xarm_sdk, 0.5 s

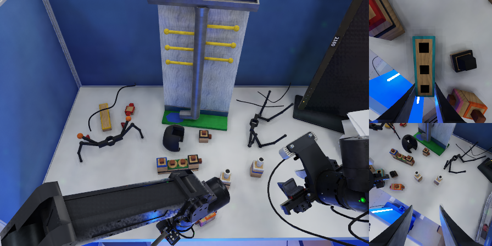R 249 -242 213, 58 25 -78, 47 -88 6, 49. L 224 9 26, 16 15 -98, 68 -73 0, 31. Camera -2 2 703, 65 -3 -76, -3 -100 1
right.set_servo_cartesian([249.5, -241.6, 212.9, 175.5, -38.7, 31.0])
right.set_gripper_position(479)
left.set_servo_cartesian([223.9, 9.5, 25.7, -179.9, -12.7, 43.1])
left.set_gripper_position(300)

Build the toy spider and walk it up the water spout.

right.set_servo_cartesian([229.4, -264.8, 212.8, 178.7, -36.0, 19.6])
right.set_gripper_position(486)
left.set_servo_cartesian([227.6, 12.5, 26.8, -180.1, -14.2, 43.7])
left.set_gripper_position(0)
